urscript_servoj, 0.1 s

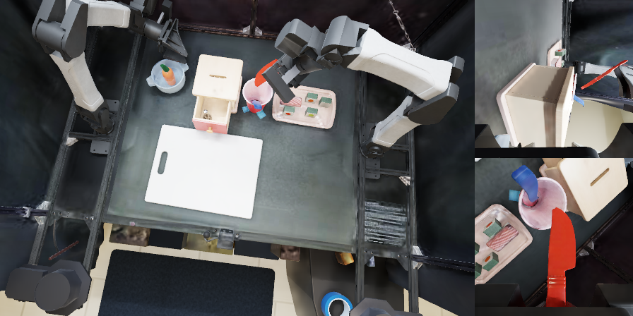R joints -14 95 102 -76 16 -68, 173 -150 259, 36 27 -89, 56 70 44, 22. L joints 70 108 59 -20 74 -24, 232 201 114, -23 -94 -26, -3 -26 96, 45. Camera -294 -23 954, 23 1 -97, 9 -100 1
servoj([-0.2514, 1.6544, 1.7849, -1.3197, 0.2758, -1.1911]) # right
rq_move(181) # right
servoj([1.2169, 1.8832, 1.0232, -0.3426, 1.2857, -0.4178]) # left
rq_move(100) # left

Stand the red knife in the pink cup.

rq_move(254) # right
servoj([1.2088, 1.8826, 1.0354, -0.3388, 1.3007, -0.4181]) # left
